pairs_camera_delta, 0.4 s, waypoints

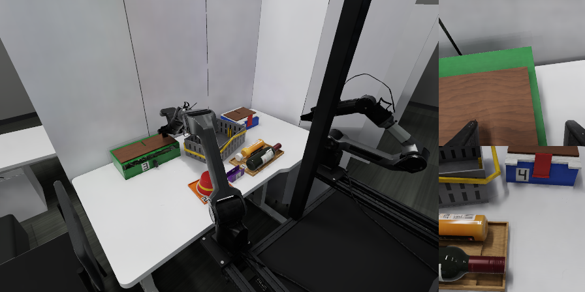R 398 -144 980, -67 6 74, 67 -40 63, 100. L -256 -62 1116, -46 31 83, 81 -25 54, 51. Camera 662, 0 -84 -54

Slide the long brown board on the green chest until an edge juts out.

L: position x=-12 y=+15 z=-2 rotation rx=-0.1 ry=-0.6 rz=-0.4 grip=-1
